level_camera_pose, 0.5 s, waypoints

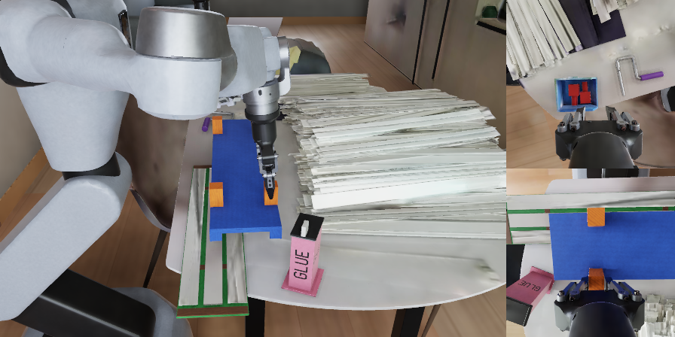R 41 503 813, 11 99 0, -6 1 100, 28. L -168 406 1601, 4 100 -1, -21 0 -98, 43. Camera 604, 0 48 88, 100 -1 0
R510626453511599500494501600028 L458601650504600499479500402043

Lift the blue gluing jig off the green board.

R529627461511599503493497600005 L458601650504600499479500402042
